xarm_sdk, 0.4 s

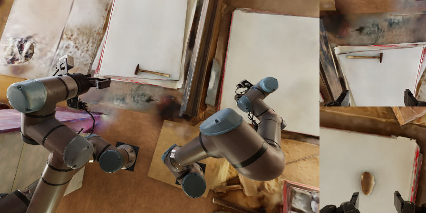R 542 -464 110, 0 -1 -100, -17 99 -1, 61. L 374 283 564, 52 -1 -86, 0 100 -1, 88. Camera 213 -87 1136, 16 15 -98, 23 -97 -11
right.set_servo_cartesian([542.2, -463.7, 109.9, -179.5, 0.2, -170.3])
right.set_gripper_position(588)
left.set_servo_cartesian([373.8, 283.4, 564.4, -179.3, 31.1, -179.7])
left.set_gripper_position(850)

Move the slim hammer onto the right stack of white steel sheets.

right.set_servo_cartesian([559.3, -378.7, 190.5, -179.5, 0.2, -170.2])
right.set_gripper_position(579)
